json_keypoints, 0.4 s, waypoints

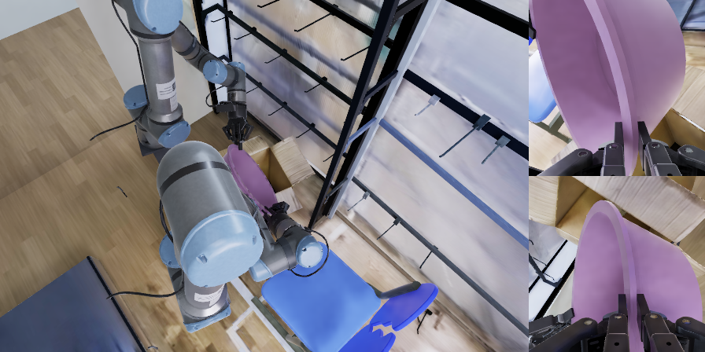R 279 -204 648, -7 76 -65, -82 -42 -39, 10. L 283 97 632, -29 -77 -58, -75 55 -36, 14. Camera 108 -606 1639, 19 47 -86, 93 -38 0
{"right": {"points": [288.4, -294.8, 726.1, 291.9, -197.8, 654.0, 267.0, -210.5, 642.1]}, "left": {"points": [317.3, 189.2, 700.9, 270.3, 106.6, 625.7, 295.6, 88.1, 637.7]}}

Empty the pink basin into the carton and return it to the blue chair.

{"right": {"points": [270.9, -322.5, 727.4, 281.5, -227.8, 653.8, 265.9, -236.0, 643.8]}, "left": {"points": [310.3, 160.6, 707.7, 276.7, 75.2, 629.7, 290.7, 63.8, 638.8]}}
